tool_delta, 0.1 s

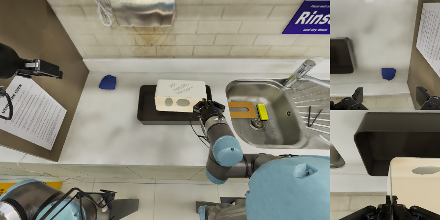R 168 582 370, 0 48 88, -100 0 0, 4. L -350 342 307, 2 88 47, -100 0 4, 87. Camera 932, -1 88 48, 100 1 0

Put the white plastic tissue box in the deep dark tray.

R517499509497500498496 L500500500500500500501
